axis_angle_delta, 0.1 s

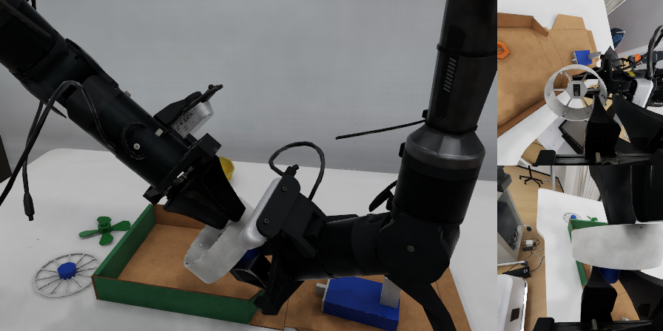R 224 10 101, 35 78 -52, 93 -24 26, 34. L 205 30 183, 6 -74 -67, -36 -64 68, 28. Camera -167 -73 435, 88 18 -45, 20 -98 0

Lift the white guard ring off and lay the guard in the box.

right position: 0.0 0.0 0.0; rotation: 0.91 -0.40 0.03 0.1; gripper: 0.0
left position: -0.3 -1.0 -1.3; rotation: 0.29 0.73 -0.62 1.1; gripper: 2.8
